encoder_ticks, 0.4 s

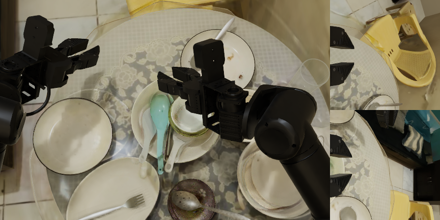R joints -39 -20 38 -98 -75 59 -27, 545 61 152, 49 56 -67, 55 -79 -26, 32. L joints -21 32 -2 -111 17 72 -27, 587 260 158, 68 -31 -67, -42 -91 0, 27. Camera 203 25 954, 30 4 -95, 13 -99 0
1601,1821,2475,935,1198,2721,1741,32,1811,2409,2028,780,2236,2869,1740,27

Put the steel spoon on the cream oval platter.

1631,1853,2432,989,1216,2643,1671,33,1811,2409,2028,780,2236,2869,1740,26
